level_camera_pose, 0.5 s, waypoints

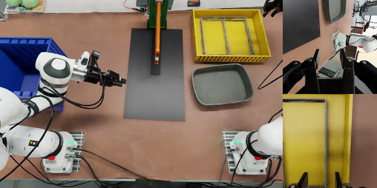R 728 812 774, -1 100 -2, 100 0 -3, 45. L -117 747 319, 87 49 -8, 49 -87 -3, 45. Camera 1041, -3 94 33, 100 3 0
R682703443499600498600500497045 L471687330587549492549413497045

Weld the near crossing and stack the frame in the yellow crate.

R682703443499600497600501497045
